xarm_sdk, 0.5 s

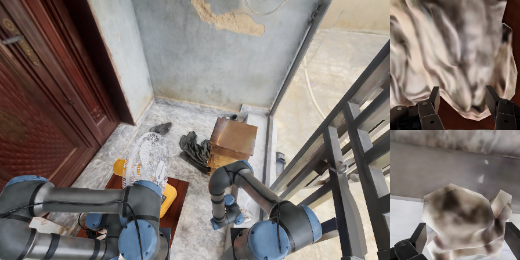R 331 -315 -450, -4 -34 -94, 99 -11 -1, 87. L 127 481 -88, 1 -5 -100, 96 30 0, 56. Camera -103 27 1153, 63 0 -77, 0 -100 0
right.set_servo_cartesian([330.5, -315.2, -449.7, -179.7, 20.0, 83.7])
right.set_gripper_position(844)
left.set_servo_cartesian([127.3, 480.7, -88.1, -179.7, 2.7, 107.2])
left.set_gripper_position(544)

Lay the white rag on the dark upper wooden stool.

right.set_servo_cartesian([327.7, -319.9, -459.0, -179.5, 20.2, 83.8])
right.set_gripper_position(846)
left.set_servo_cartesian([128.0, 478.9, -97.8, -179.8, 2.9, 107.3])
left.set_gripper_position(542)
